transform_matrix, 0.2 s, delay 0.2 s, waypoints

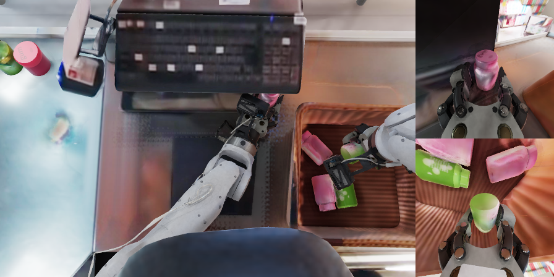R 370 -357 96, 12 2 -99, 90 42 12, 52. L 530 -161 64, 88 -48 -6, -48 -88 2, 57. Camera 193 7 958, 24 -1 -97, -4 -100 0
right matrix: -0.416 0.901 0.119 0.370 0.909 0.417 0.017 -0.357 -0.035 0.115 -0.993 0.096; gripper: 0.052
left matrix: 0.063 -0.476 0.877 0.530 -0.009 -0.879 -0.477 -0.161 0.998 0.022 -0.059 0.064; gripper: 0.057

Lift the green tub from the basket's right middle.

right matrix: -0.601 0.792 0.106 0.353 0.796 0.605 -0.008 -0.286 -0.070 0.080 -0.994 0.196; gripper: 0.033
left matrix: 0.058 -0.483 0.874 0.501 -0.022 -0.876 -0.483 -0.139 0.998 0.009 -0.062 0.074; gripper: 0.058
